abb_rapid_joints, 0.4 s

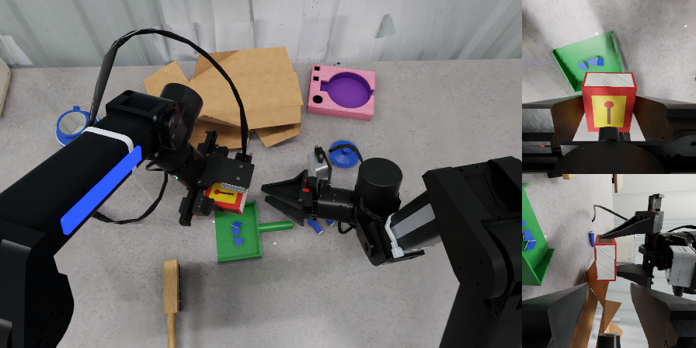R joints 4 122 35 64 -64 69, 350 -71 133, 33 93 -17, 9 15 99, 47. L joints -23 128 99 -59 25 86, 366 14 115, -18 -41 -90, 94 -34 -3, 52. Camera 139 -20 740, 38 -6 -92, -12 -99 1
T_ROB_R: MoveAbsJ [4.3,121.9,35.1,64.2,-64.5,69.1], vmax, fine, tool0;
T_ROB_R: g_MoveTo 47.2;
T_ROB_L: MoveAbsJ [-23.5,127.8,99.4,-59.0,25.0,85.7], vmax, fine, tool0;
T_ROB_L: g_MoveTo 51.8;

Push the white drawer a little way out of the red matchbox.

T_ROB_R: MoveAbsJ [8.0,125.0,36.8,66.1,-61.4,68.8], vmax, fine, tool0;
T_ROB_R: g_MoveTo 26.5;
T_ROB_L: MoveAbsJ [-22.8,127.4,98.7,-57.2,23.8,85.9], vmax, fine, tool0;
T_ROB_L: g_MoveTo 45.1;
